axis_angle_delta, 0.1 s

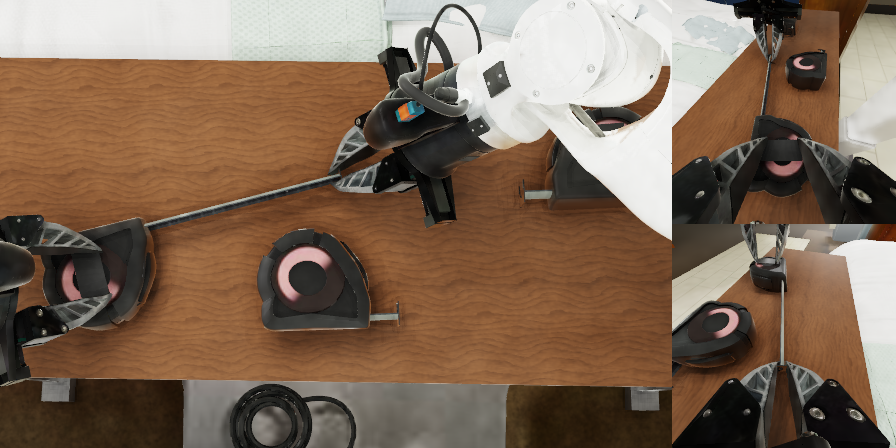R 345 2 16, -19 68 -70, 96 28 1, 13. L 250 215 46, 19 -65 -74, -96 -27 -1, 37. Camera 142 5 860, 19 1 -98, 1 -100 -1

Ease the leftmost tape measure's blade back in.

right position: -0.8 2.7 0.0; rotation: -0.56 0.78 -0.28 0.1; gripper: 0.0
left position: -0.1 0.2 -0.5; rotation: 0.54 0.62 0.57 0.7; gripper: 3.7
